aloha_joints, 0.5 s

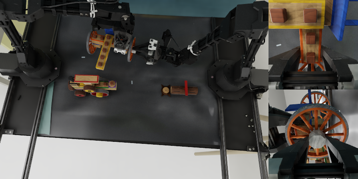R joints -10 22 49 0 -70 91, 78 0 117, 16 99 -3, -2 -2 -100, 27. L joints 10 16 -3 2 80 -161, 84 52 146, 1 7 -100, 99 -16 0, 31. Camera -307 -14 811, 27 1 -96, 7 -100 1
[0.181, 0.286, -0.047, 0.031, 1.397, -2.802, 0.48, -0.174, 0.383, 0.857, -0.007, -1.219, 1.585, 0.42]

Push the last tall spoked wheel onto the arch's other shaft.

[0.179, 0.287, -0.050, 0.030, 1.400, -2.800, 0.00, -0.167, 0.392, 0.836, -0.003, -1.204, 1.583, 0.00]
